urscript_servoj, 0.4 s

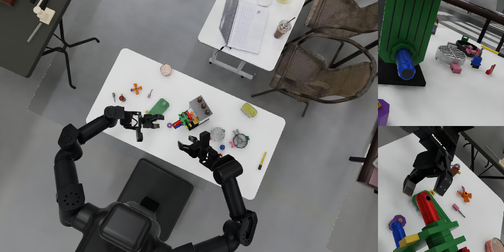R joints -50 -47 54 -103 -91 54 8, 440 -36 238, 13 80 -58, 69 -49 -53, 70. L joints -42 48 -73 -67 -23 -40 1, 485 130 106, 40 -83 -38, -48 17 -86, 102. Camera 423 -72 1383, 9 4 -100, 45 -89 0
servoj([-0.8723, -0.8202, 0.9505, -1.7912, -1.5905, 0.9476, 0.1436]) # right
rq_move(89) # right
servoj([-0.7363, 0.8341, -1.2677, -1.1608, -0.3948, -0.6974, 0.0096]) # left
rq_move(12) # left

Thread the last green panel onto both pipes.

servoj([-0.8167, 0.8866, -1.2941, -1.2614, -0.5954, -0.6339, -0.0819]) # left
